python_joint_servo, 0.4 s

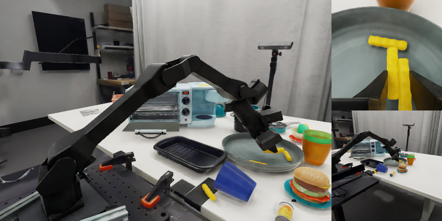R joints -16 147 119 -30 22 30, 567 -227 45, 37 -50 -78, -79 -61 1, 19. Camera -71 -389 332, 67 69 -26, 71 -70 -3
arm.servo_j([-0.275, 2.561, 2.082, -0.532, 0.384, 0.518])
arm.gripper.move(0.019)

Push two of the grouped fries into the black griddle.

arm.servo_j([-0.187, 2.437, 1.898, -0.494, 0.370, 0.524])
arm.gripper.move(0.015)
